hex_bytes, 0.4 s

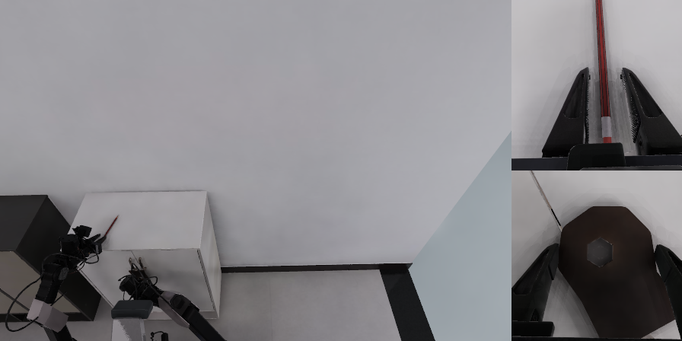R -560 1467 665, -36 61 71, -88 -48 -3, 77. L -673 1195 733, 22 44 87, 97 0 -24, 25. Camera 1701, 0 73 69, 100 0 0

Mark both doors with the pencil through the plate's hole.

7B98277E0800800800A857868068737F98057EBC1D
